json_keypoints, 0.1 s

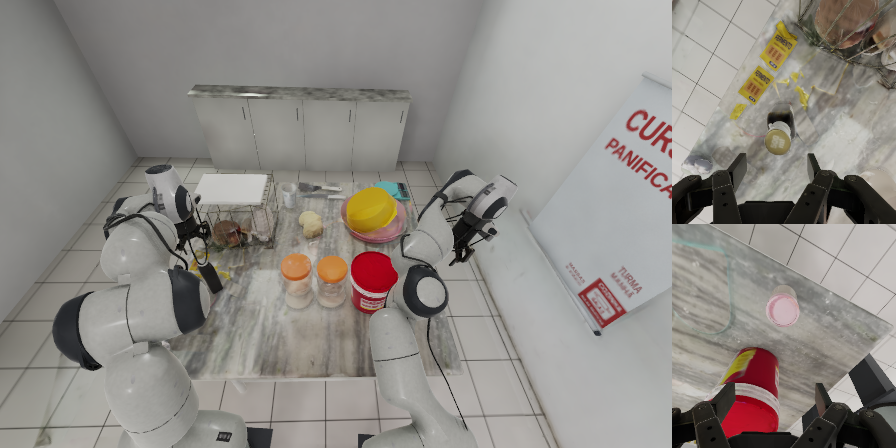R 609 -456 281, -20 35 -92, -86 -52 -1, 85. L 569 475 297, 0 1 -100, 62 -78 -1, 68. Camera -71 -50 1129, 70 1 -72, 5 -100 3
{"right": {"points": [632.3, -497.3, 391.2, 653.6, -428.4, 281.8, 563.6, -482.7, 280.6]}, "left": {"points": [569.0, 473.7, 416.7, 596.3, 440.0, 296.4, 541.1, 509.2, 297.1]}}

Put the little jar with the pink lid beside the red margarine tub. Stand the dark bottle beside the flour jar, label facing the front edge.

{"right": {"points": [636.4, -505.4, 359.1, 656.3, -436.4, 249.6, 565.5, -489.3, 250.2]}, "left": {"points": [568.8, 477.2, 412.2, 596.9, 443.2, 292.1, 540.2, 511.4, 292.3]}}
